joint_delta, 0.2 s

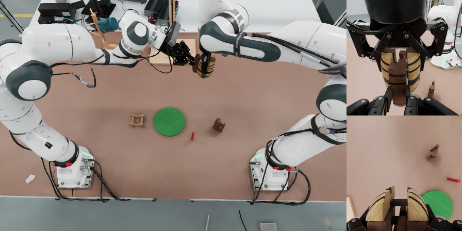R joints 41 -6 5 -111 -2 102 150, 359 -167 368, -2 -8 -100, -97 24 0, 83. L joints -34 11 -18 -108 -69 137 99, 377 -99 378, -18 -83 -52, -98 21 0, 26. Camera -281 -27 1123, 44 2 -90, 2 -100 -1

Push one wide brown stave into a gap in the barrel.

R500500500500500500500461 L496508498509500500499474
